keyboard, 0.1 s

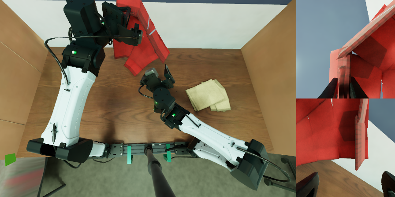R 67 470 292, 0 13 99, 80 -59 8, 67. L -62 296 415, 47 12 87, -19 98 -4, 12. Camera 785, 3 95 32, 100 -4 0

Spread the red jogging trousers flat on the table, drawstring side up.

R> a2 w10 l1 L> x12
